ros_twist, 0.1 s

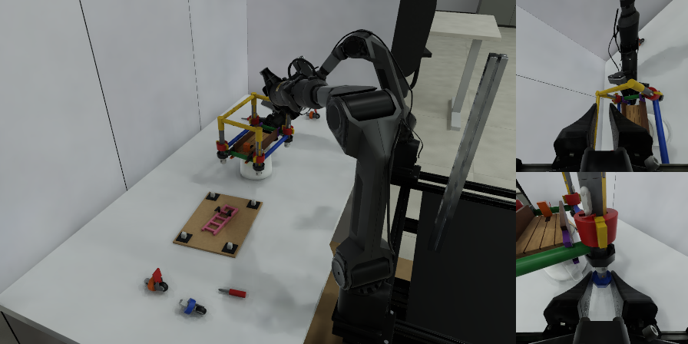R 419 -155 46, 41 79 -45, 88 -47 -2, 28. L 335 -76 247, 58 -72 -38, -60 -6 -80, 20. Camera -31 842 643, 34 -77 -55, -91 -41 0

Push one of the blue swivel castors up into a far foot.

right_twist: {linear: {x: 0.000, y: 0.000, z: 0.000}, angular: {x: 0.00, y: 0.00, z: 0.00}}
right_gripper: {position: 0.017}
left_twist: {linear: {x: 0.068, y: -0.055, z: 0.002}, angular: {x: -0.29, y: 0.66, z: 0.14}}
left_gripper: {position: 0.000}
